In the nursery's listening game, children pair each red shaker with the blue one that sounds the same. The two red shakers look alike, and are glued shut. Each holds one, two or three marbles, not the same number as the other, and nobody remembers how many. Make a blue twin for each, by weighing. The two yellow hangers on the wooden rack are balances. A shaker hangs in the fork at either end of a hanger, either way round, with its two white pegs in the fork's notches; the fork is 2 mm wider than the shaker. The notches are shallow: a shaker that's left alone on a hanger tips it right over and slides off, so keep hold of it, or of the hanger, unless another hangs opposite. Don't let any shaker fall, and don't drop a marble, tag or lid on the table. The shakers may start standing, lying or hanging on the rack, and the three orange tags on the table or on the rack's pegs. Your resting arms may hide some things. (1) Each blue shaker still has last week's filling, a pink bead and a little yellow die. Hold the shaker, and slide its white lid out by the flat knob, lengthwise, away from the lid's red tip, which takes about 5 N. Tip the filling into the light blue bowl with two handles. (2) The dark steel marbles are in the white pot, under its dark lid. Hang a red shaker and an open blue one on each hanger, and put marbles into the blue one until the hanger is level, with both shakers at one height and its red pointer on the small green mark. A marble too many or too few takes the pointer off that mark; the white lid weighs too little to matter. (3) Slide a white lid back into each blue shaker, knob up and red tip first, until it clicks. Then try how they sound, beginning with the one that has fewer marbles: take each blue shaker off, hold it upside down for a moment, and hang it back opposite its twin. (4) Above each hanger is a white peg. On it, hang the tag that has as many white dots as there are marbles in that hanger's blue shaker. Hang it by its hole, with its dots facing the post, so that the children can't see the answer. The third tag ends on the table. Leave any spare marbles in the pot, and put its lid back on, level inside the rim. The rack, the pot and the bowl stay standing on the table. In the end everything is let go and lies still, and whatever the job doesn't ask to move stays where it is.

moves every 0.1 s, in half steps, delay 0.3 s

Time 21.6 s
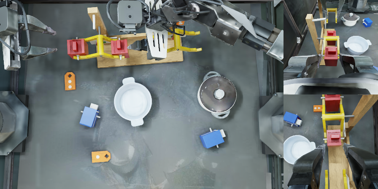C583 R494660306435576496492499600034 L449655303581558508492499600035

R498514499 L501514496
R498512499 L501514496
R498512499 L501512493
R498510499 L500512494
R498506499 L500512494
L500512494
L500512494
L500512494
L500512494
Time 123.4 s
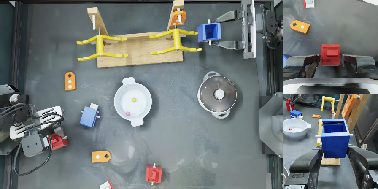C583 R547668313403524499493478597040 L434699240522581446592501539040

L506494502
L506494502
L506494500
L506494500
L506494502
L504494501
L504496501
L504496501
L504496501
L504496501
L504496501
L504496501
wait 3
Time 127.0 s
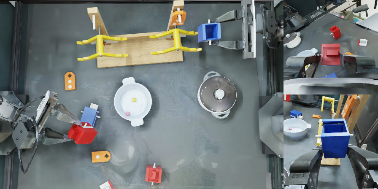C583 R547668313403524499493477597040 L459673247582545464552470580040

L549458544502480486490
L549460547502480488490
L551460548503480490490
L551462548503478490490
L550464550505478491490
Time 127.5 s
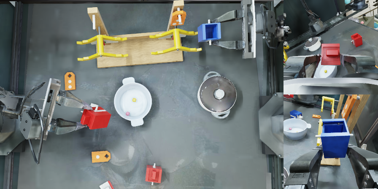C583 R547668313403524499493477597040 L469664257592534480533463587040

L550466550504480495490
L550466550504480495490
L551468551505480497490
L551470551503478500490
L552472550503478503490
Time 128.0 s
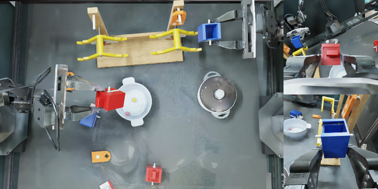C583 R547668313403524499493477597040 L480656268596529496516459590040

L552474550505480504490
L554478551503480505490
L554480554502478507490
L555484552500478513490
L554488548497478516490
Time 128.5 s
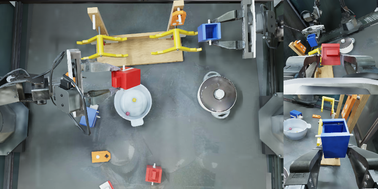C583 R547668313403524499493477597040 L491651280594530513501456590040

L554492548499480520490
L554494548498480524490
L549498547492482528490
L542500541490484528490
L526498525492490519490
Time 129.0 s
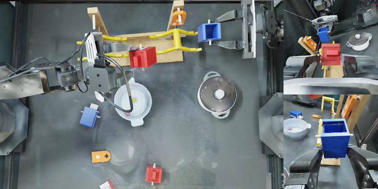C583 R547668313403524499493477597040 L502650292586542529491457590040

L519496527490492521490
L517496530489494522490
L512494529490494518490
L505492528490494518490
L502492525489496519490
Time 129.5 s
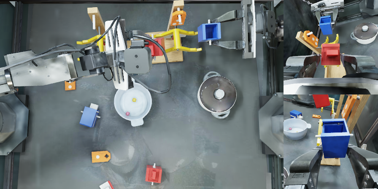C583 R547668313403524499493477597040 L509652298572561533491462592040

L499490523491498516490
L498488521492498512490
L495486522492498512490
L497490516496500507490
L497496513
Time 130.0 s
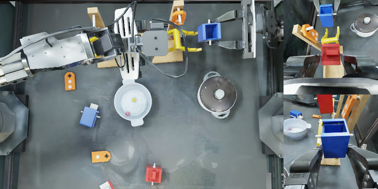C583 R547668313403524499493477597040 L510654302560575528493471595040

L499498510
L501492508
L498492509
L496494507
L496492507
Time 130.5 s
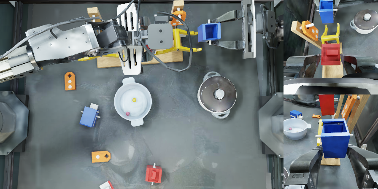C583 R547668313403524499493477597040 L510656304556579525493474596040

L495492509
L495492509
L495492509
L495492509
L495492509
L496494507
L496494505
L497492503
L499492502
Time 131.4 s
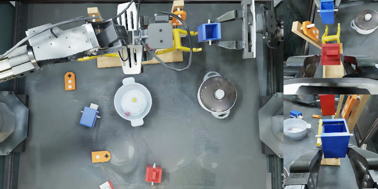C583 R547668313403524499493477597040 L510656304556579525494474596040

L499492502
L497492500
L499492502
L499492502
L499492502
L499492502
L499492502
L499492502
L499492502
L500492500
L498492499
L500492497
R500508500 L501500498
R500516497 L501506498
R500526497 L501514498
R500530494 L498518499
R500524494 L498512499
R501520493 L500510500
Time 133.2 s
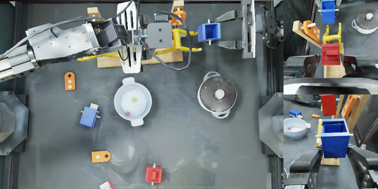C583 R547668313403523499493476597040 L510656305556578526494473596040

R501522490 L500512500
R501522490 L500514500
R500516487 L500518500
R500512484 L500520500
R500510484 L500520500
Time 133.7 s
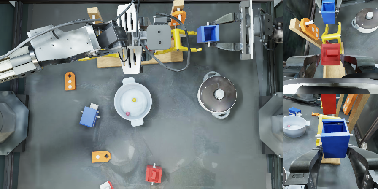C583 R548671313403523500494476597040 L510658305557578526494473596040

R499508486 L500516500
R499508489 L500514500
R498506490 L500512500
R498506490 L500512500
R498506490 L500512500
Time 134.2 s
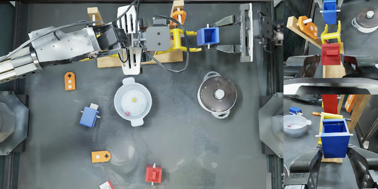C583 R548673312403523500494477597040 L510660305557578526494472596040

R498506490 L500512500
R498506490 L500512500
R498504493 L500512500
L500512500
L500512500
L500508500
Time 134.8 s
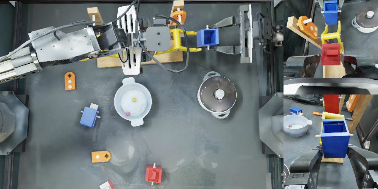C583 R548673311403524499494477597040 L510660305557578526494472596040

hold
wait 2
L500508500497498500490
L498514499496498499490
L501512496491500498490
L502508494488500498490
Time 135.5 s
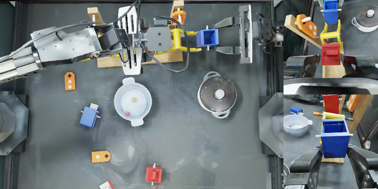C583 R548673311403524499494477597040 L510661305557578526494473596040

L501508498487500500490
L503504500487500500490
L506502502487502497490
L509498502488502495490
L507498501488502495490
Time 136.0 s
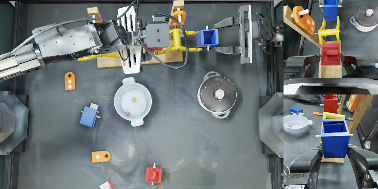C583 R548673311403524499494477597040 L509664305556580522492479597040

L509498502490502497490
L509500502490502497490
L510500503488502495490
L509502505488502495490
L509502505488502495490
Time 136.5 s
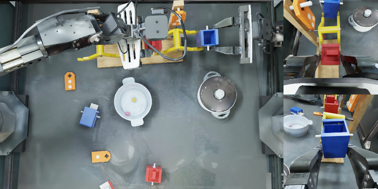C583 R548673311403524499494477597040 L509667306556581513492489599040

L507504504491502498490
L509504502493502496490
L507504501
L507504501
L506502500
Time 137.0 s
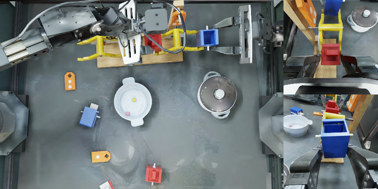C583 R548673311403524499494477597040 L509670307557582506492498600040

L503508497
L501512498
L503510497
L501506498
hold
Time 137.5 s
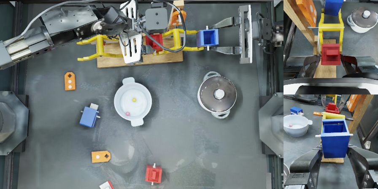C583 R548673311403524499494477597040 L510672308558581505493500600040

hold
hold
R501500496
R499502492497498500490
R500504494494498500490
R500508494490498499490
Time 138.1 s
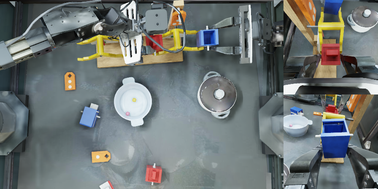C583 R548673311403524499494477597040 L510673308558581505493499600040

R500512494486498498490
R500510494486498498490
R500512497484498500490
R500514497484498500490
R500516500483498499490
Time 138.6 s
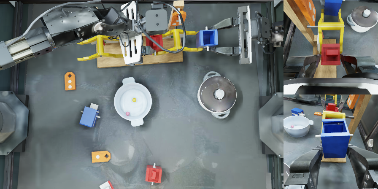C583 R547675311403524498494483598040 L510673307558581504493499600040

R502516501484498497490
R502514501488498498490
R500514503490500499490
R499514504493500499490
R497512503
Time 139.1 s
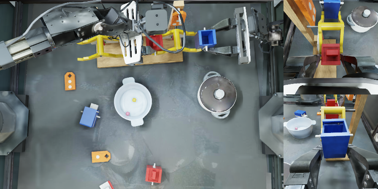C583 R547678310403524495493495600040 L510673307558581504493499600040

R490504502
R483500501
R480498502
R480500502
R485498503
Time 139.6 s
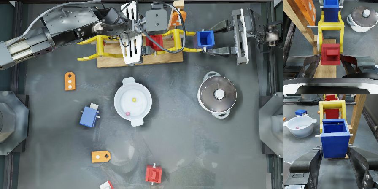C583 R547681310403524494493500600040 L510673307558581504493500600040

R489500504
R489504504
R487506502
R489508504
R492502504
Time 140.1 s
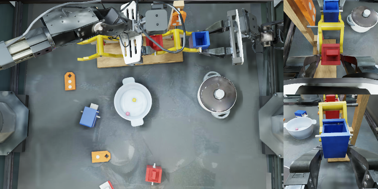C583 R544682310403524493493500600040 L510673307558581504493499600040

R496502505
R499500504
R499500504
R499500504
R499500504
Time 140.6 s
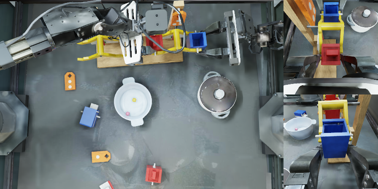C583 R542683310403524493493500600040 L510673307558581504493499600040

R499500504
R499500504
R499498504
hold
hold
hold
R500500500502500501519 L501500498500500500520
R500500500502500501519 L500500500500500500520
R500498500500500500517 L501500498500500500517
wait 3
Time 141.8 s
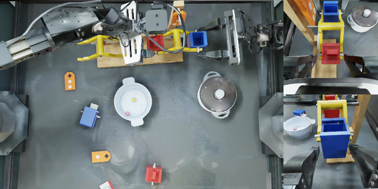C583 R542683310403524494493499600056 L510673308558581505493499600056

hold
hold
hold
R512496502 L496492499
R520494501 L488484498
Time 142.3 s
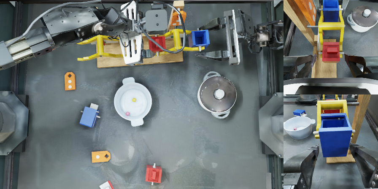C583 R542683310403524494493499600058 L510673308558581505493499600058

R536490504 L479468498
R550488506 L470452498
R557486507 L466442500
R560486504 L462440502
R541490501 L464448496509496505500
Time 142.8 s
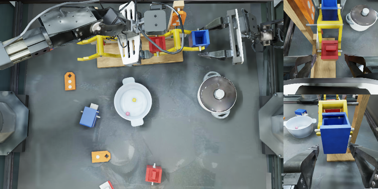C583 R545682311403524493492498600058 L509671307558582504494500600058

R521496497 L467458493517492511500
R506500492 L461466475514484514500
R504500493 L455470457510478516500
R502500494 L449482449501472514500
R503500497 L447494448498470512500
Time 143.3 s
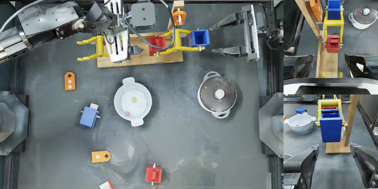C583 R554680312403524494493498600058 L501662307554584511488495599058

R503500497 L449506446492470509500
R502500494 L451514443488470508500
R503500497 L454520443485470508500
R503500497 L456524444485472508500
R503500497 L456530444485472508500
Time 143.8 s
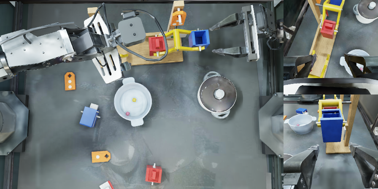C583 R554680312403524493493498600058 L491661296542589520464496593058

R502500494 L457530445485472508500
R503500497 L458534444485472508500
R503500497 L458536444484472510500
R503500497 L457536445485474511500
R503500497 L457538445485474511500
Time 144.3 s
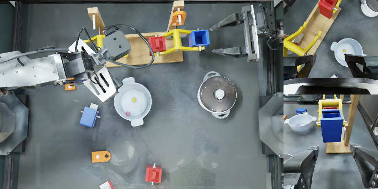C583 R554680312403524493493498600058 L481667284533593517442506581058

R503500497 L457538445484474513500
R503500497 L457538445486472514500
L456538447487472515500
L454540446487474515500
L453542447489474517500
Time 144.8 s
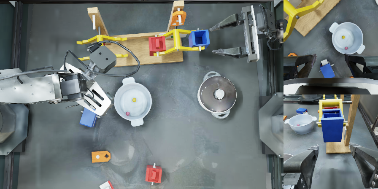C583 R554680312403524493493498600058 L473674272523597511424511564058

L452540449490472518500
L455538451492474519500
L460534458493480518500
L466528469496484515500
L469526474497488513500
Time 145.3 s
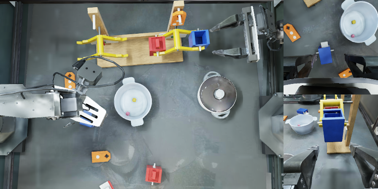C583 R554680311403524493493499600058 L464682261511599505410508543058

L474522478498490512500
L477520481498492512500
L480518486499494510500
L485520493501498508500
L490524497500500506500
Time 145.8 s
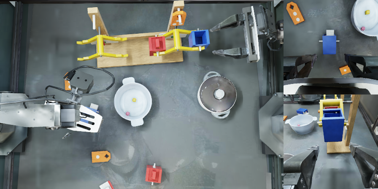C583 R554680311403524493493499600058 L459686255504600502405503530058

L493526499500502506500
L494526498500502506500
L493526499500502506500
L493522499500502506500
L491518498500502506500
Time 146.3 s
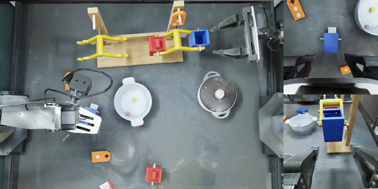C583 R554680311403524493493499600058 L458688253502600501404502528058

L492514501502502507500
L492512501502502507500
L492512501500502506500
L493512499
L493512499
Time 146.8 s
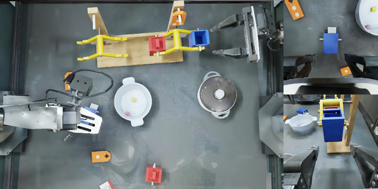C583 R554680311403524493493499600058 L458690253502600501404502528058

L492512501502502507500
L492512501502502507500
L492512501500502506500
L492510501
L492510501
L492510501500502506500
L492510501500502506500
L493508502
L493508502
L494508500
L494508500
L494508500
L494508500
L494508500
L494508500
L494508500
L494508500
L494506500
L496504502
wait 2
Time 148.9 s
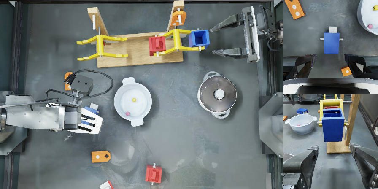C583 R554680311403524493493499600058 L458691253500600501404500528058

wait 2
L500518500
L500536500503498500500
L500546500
L500544497
L500532494
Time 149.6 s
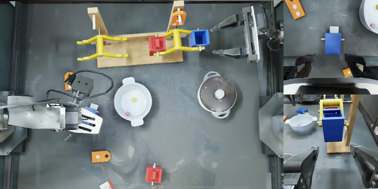C583 R554680311403524493493499600058 L457693253499600501404499529058

L501526496
L501524496
L500522497
L501518496
L498514496
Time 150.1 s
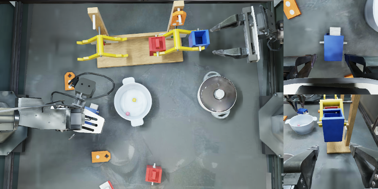C583 R554680311403524493493499600058 L457701254499600502404499529058

L501514496
L501514496
L501514496
L500508497
L501502496
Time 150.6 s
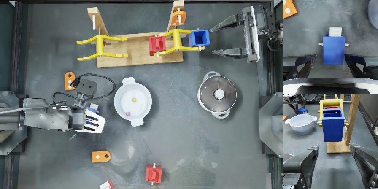C583 R554680311403524493493499600058 L457705254499600502404499529058

hold
L498500496
L498500496
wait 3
L500500497500498500460
L501500498500498500460
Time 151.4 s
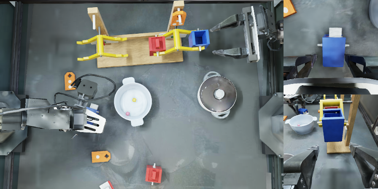C583 R554680311403524493493499600058 L457707253500600502404499529058

L501500498500500500460
L501500498500500500461
L500500500500500500461
L500500500500500500461
hold
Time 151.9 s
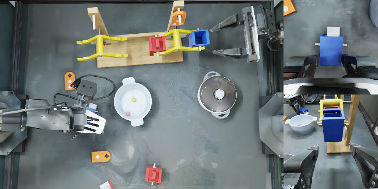C583 R554680311403524493493499600058 L457707253500600502404499528040

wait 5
R504492498504500495480 L502492501
R508486496509500489480 L500486500
R512476495516500482489 L500472500
R516472493519500477500 L506460500
R511464491523500473500 L511450499
R506458490526500469500 L513448500
